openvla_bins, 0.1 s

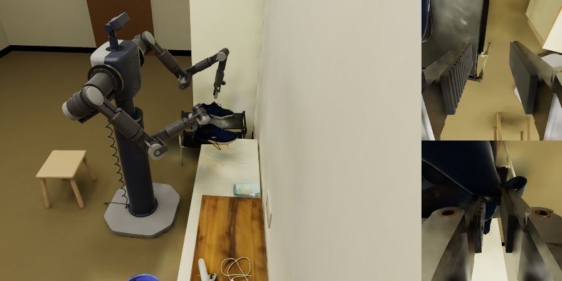R -100 -84 2024, -8 27 96, -99 -13 -4, 12. L 33 -326 2299, -18 76 62, 14 64 -75, 32. Camera 1331, 0 -81 -59

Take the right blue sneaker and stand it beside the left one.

128 127 128 127 130 128 0 128 128 128 128 128 128 117
